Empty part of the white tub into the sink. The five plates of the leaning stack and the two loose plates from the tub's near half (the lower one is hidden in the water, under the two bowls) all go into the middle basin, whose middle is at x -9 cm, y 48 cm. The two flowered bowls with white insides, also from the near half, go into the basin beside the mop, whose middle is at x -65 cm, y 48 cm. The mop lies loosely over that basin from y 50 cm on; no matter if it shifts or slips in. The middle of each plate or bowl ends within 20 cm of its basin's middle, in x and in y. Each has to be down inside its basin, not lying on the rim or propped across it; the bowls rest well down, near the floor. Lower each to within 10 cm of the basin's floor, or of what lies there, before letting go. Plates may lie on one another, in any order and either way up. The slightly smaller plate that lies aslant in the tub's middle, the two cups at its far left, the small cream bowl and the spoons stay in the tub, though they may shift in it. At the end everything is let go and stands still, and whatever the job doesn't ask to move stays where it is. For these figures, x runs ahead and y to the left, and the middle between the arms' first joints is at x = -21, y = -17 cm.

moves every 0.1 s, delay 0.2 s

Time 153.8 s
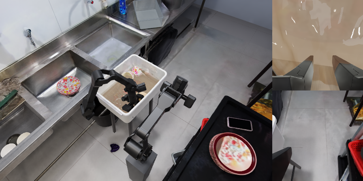C555 R557692381547564561579501438087 L494777396514593467565517574024

L500511500
L498511502
L494506505
L491502507
L489500509
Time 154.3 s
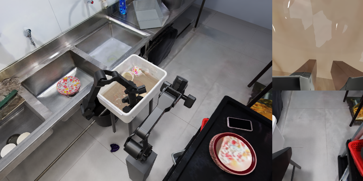C555 R557692381547564561579501438087 L495782396514593467564516575016

L489500508
L489501509
L490500509
L489500509
L490500509
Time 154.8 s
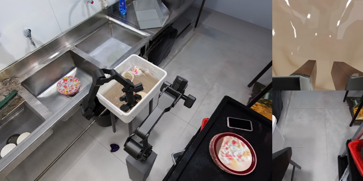C555 R557692381547564561579501438087 L490783400515593467564516575016

L489500509
L489500509
L489501509
L489500509
L492500507
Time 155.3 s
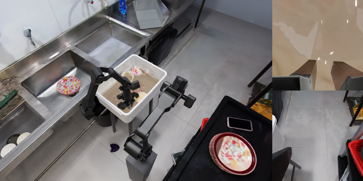C555 R557692381547564561579501438087 L485782404515593466564516575016

L494500506
L497494503
L498489501
L500487501500501500500
L500489501501503501500
